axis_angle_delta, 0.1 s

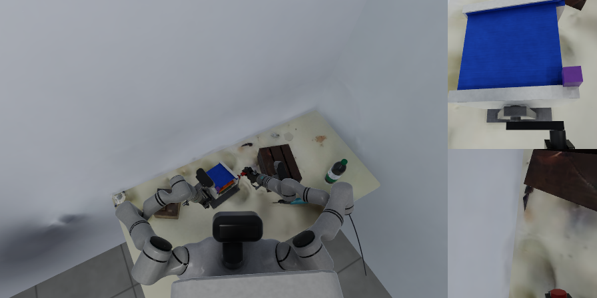R 464 -109 116, 62 44 -64, -52 -37 -76, 18. L 308 98 125, 18 -25 -95, -81 -58 0, 18. Camera -146 48 1287, 54 -4 -84, -4 -100 2

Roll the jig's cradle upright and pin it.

right rotation: 0.69 0.01 -0.72 0.1; gripper: 0.0
left position: -0.1 0.0 -0.6; rotation: 0.64 0.34 -0.69 0.1; gripper: 0.0
